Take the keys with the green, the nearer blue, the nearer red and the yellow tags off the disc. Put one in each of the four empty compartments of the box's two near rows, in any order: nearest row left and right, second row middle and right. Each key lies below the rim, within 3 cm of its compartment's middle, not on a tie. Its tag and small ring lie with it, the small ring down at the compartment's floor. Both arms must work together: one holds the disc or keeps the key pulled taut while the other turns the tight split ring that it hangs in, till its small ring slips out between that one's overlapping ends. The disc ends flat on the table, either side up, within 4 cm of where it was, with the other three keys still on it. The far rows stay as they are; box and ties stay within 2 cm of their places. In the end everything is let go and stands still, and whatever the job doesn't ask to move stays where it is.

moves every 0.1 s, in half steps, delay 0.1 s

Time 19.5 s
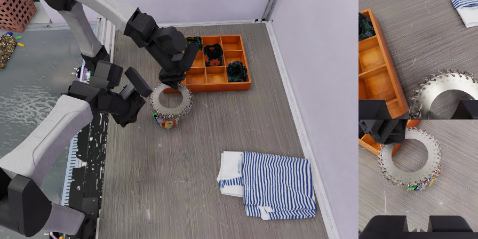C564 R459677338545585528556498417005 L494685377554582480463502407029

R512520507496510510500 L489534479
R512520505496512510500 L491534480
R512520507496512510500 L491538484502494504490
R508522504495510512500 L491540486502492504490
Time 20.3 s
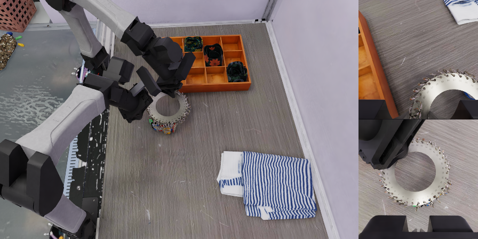C564 R462682342543587523549498413005 L492688371554581478461501408029

R504518496493506512500 L490524496506494504490
R502518494493508512500 L490522496506494506490
R502516494493508512500 L490522498506494506490
R500512494496506510500 L492522502506494506490
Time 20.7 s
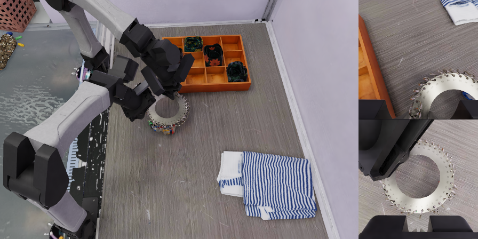C564 R464684344542589520546498411005 L491688369554581478461501408029

R498508490496504508500 L492522504506494506490
R497506486496502508500 L494522506506494506490
R499504488496502506500 L494522506506494506490
R499504488496502506500 L494522506506494506490
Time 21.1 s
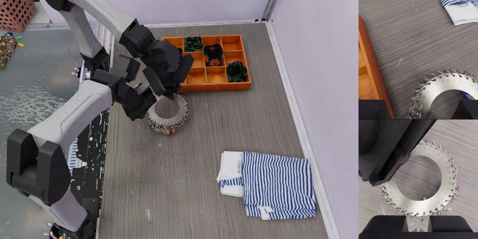C564 R464685345541589519545498411005 L491688369555581478461501408029

R499504488496502506500 L494522506506494506490
R499504488496502506500 L494522506506494506490
R499504488496502506500 L494522506506494506490
R499504488496500506500 L494520506504496506490
R499504488496500506500 L494514506504498504490
R499506486496500506500 L496510506
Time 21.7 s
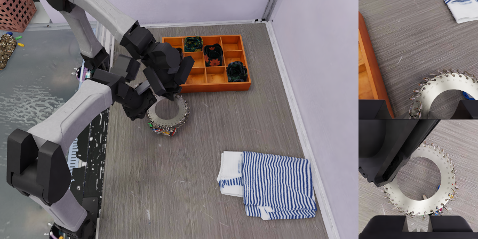C564 R464685345541589519545498411005 L491690369554582480463501407029

R499506486496500506500 L496508506
R499504488496500506500 L496508506
R499504488496500506500 L494508506
R499504488496500506500 L494508506
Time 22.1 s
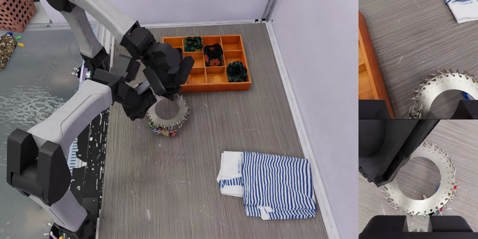C564 R464685345541589519545498411005 L491690369554582480463502407029

R499506486496500506500 L494508506
R499506488496500506500 L496508506
R499504488498500506500 L494508506
R496504490 L494508506
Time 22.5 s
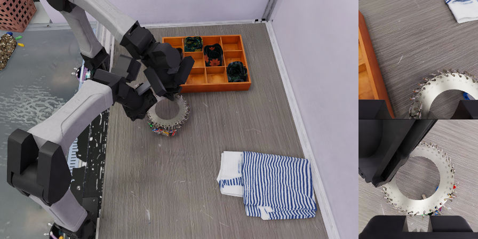C564 R464685344540590518544498410005 L491690369554582480463502407029

R496504490 L494508506
R496504490 L496508506
R498504490 L494508504
R498504490 L496506504
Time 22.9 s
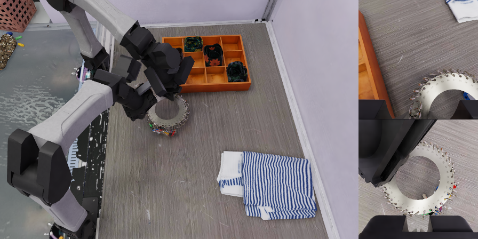C564 R464685345540590519544499410005 L491690369554582480463502407029

R498504490 L496506504
R496504490 L496506504
R496504490 L496506504
R504506492496502504507 L496506504
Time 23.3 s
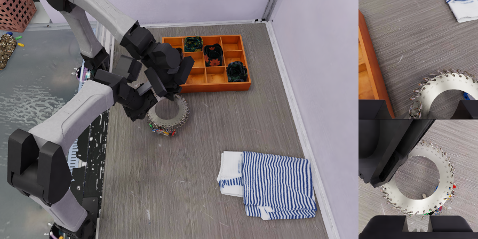C564 R464685344539590519544499410005 L491690369554582480464502407029

R512508491494502506507 L496506504
R518512493494502506500 L496506504
R520512497496502506500 L498504502
R512512499
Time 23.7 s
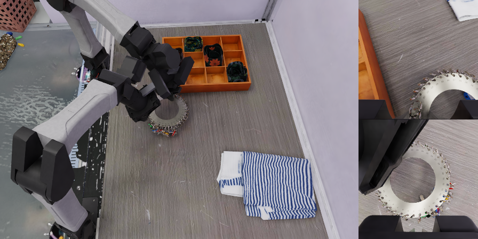C564 R466686344538591516542499409011 L491691369553582481464502407029

R508512500
R506512502
R506514504
R508516504
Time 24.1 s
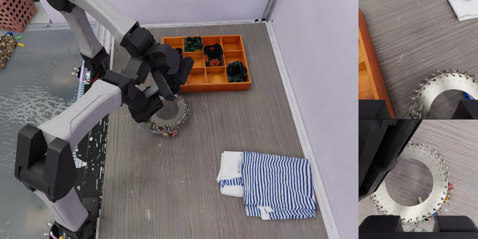C564 R467688343536592515542498409011 L491691369553582481464502407029

R510518506
R508516504
R504514504
R502512502
